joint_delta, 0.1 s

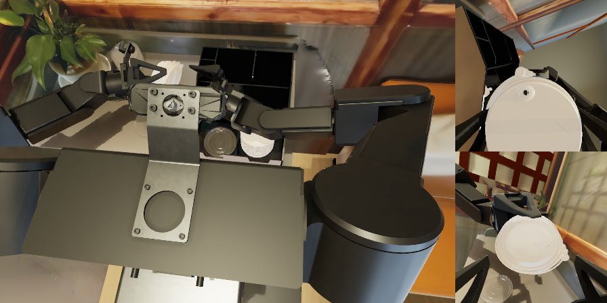R joints -54 26 101 -107 -39 -23 -19, 454 103 205, 30 94 17, 90 -34 27, 98. L joints 28 -60 -58 103 131 -27 -32, 470 151 210, 23 -97 -1, -31 -8 95, 89. Torso joints 47. Base. Camera 56 -84 773, 39 11 -92, 12 -99 -7

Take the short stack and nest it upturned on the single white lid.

R500491500504500500501501 L500500500500500500500497 B500500500
